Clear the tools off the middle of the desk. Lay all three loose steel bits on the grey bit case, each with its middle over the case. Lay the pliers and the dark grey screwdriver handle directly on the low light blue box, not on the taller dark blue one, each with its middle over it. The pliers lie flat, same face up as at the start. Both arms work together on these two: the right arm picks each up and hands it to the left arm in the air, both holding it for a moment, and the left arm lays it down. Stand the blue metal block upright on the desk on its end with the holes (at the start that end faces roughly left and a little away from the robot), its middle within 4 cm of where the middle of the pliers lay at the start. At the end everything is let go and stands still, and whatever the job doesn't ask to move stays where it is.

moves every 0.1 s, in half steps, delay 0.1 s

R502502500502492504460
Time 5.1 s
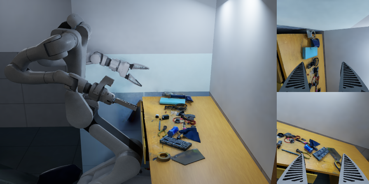C520 R495658627592537488501466406119e341623674 L511659759592537489536407495119e346620762

R504504502505486507460
R510500503507478509460
R513502505509472511460e544594412
R519500508509468511460e561600386
R521504512510466515472
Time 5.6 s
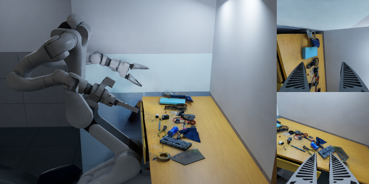C520 R496662628586549514528476407021e352638655 L511659759592537489536407495119e346620762

R524506513508466517486
R524506517504466518500
R525510523500468518500
R525514527498468520500
R524518535495468523500e591478349
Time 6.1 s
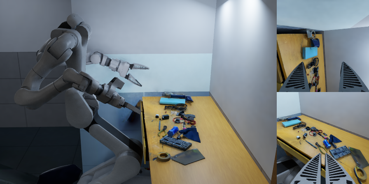C520 R500666633570561537555487417012e371648625 L511659759592537489536407495119e346620762

R527520541491470525500e600458354
R527528543485472526500
R531526545483474524500
R532520547480478522500
R535514542478482519500e653434430
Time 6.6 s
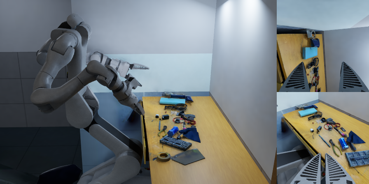C520 R504677651538581545577499437012e401638596 L511659759592537489536407495119e346620762

R537500520483488510500e608430443
R542498511479492506500
R534514534477490513500
R539508524475492511500e645368461
R553500522469492510500e672362488
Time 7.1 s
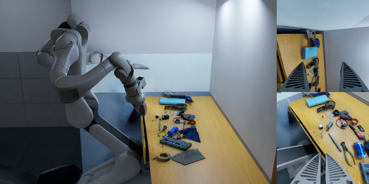C520 R505683662524588540584502445012e426623587 L511659759592537489536407495119e346620762

R562498531465492512500e693360518
R560496531467492510500e685360535
R563498537459490513500e699356568
R567500541455488511500e698358598
R571496538457488507500e676370613
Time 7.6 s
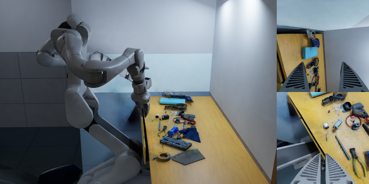C520 R507690673508596527586507450012e454607594 L511659759592537489536407495119e346620762

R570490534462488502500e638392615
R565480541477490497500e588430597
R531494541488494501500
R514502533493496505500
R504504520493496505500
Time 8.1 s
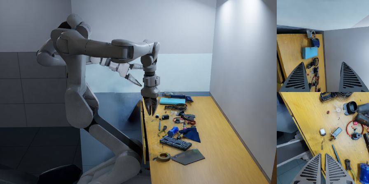C520 R517691681502600507589501455012e478590615 L511659759592537489536407495119e346620762

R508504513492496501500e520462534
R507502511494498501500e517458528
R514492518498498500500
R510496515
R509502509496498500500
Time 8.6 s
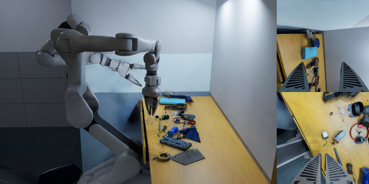C520 R518692684500600504590501457012e482585622 L511659759592537489536407495119e346620762

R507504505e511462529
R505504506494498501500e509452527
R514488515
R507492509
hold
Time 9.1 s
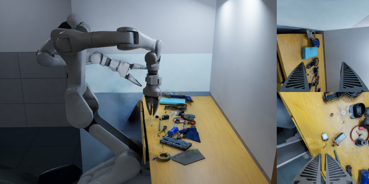C520 R519693685500600500591500458012e483580625 L511659759592537489536407495119e346620762

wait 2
R500498480
R497498458500498500500
R501502439500496500500
R499504440e481464454
R498502450502498500500e482456464
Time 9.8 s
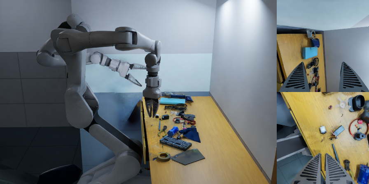C520 R517694674498600500591502459012e481579620 L511659759592537489536407495119e346620762

R509504477
R511516487
R501524490
R495526491e500496502
R497520492e500490504
